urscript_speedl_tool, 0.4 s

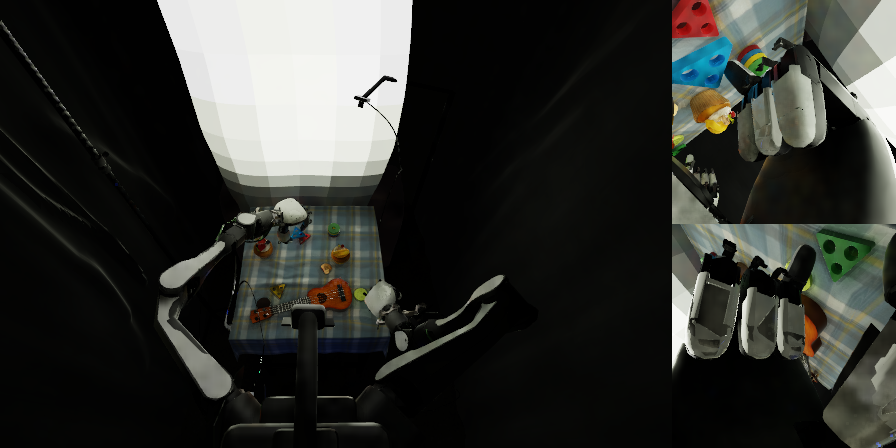R 190 1074 394, 1 100 0, 46 0 -89, 55, tips 40 115 72, 44 38 85, 26 79 3, 39 82 -12, 57 74 -22. L -119 1057 661, 31 92 -23, 68 -5 73, 43, tips 22 -107 82, 23 -42 88, 19 -76 14, 35 -76 4, 52 -75 -7. Camera 1122, 2 83 55, 100 -2 0

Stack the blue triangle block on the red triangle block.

speedl(in_tool([0.000, 0.000, 0.000, 0.00, 0.00, 0.00]), a=5) # right
rq_move(90) # right
set_thumb([0.000, 0.000, 0.000]) # right
set_index([0.000, 0.000, 0.000]) # right
set_middle([0.000, 0.000, 0.000]) # right
set_ring([0.000, 0.000, 0.000]) # right
set_little([0.000, 0.000, 0.000]) # right
speedl(in_tool([0.005, 0.039, -0.001, 0.08, 0.04, -0.04]), a=5) # left
rq_move(190) # left
set_thumb([0.000, 0.000, 0.000]) # left
set_index([0.000, 0.000, 0.000]) # left
set_middle([0.000, 0.000, 0.000]) # left
set_ring([0.000, 0.000, 0.000]) # left
set_little([0.000, 0.000, 0.000]) # left
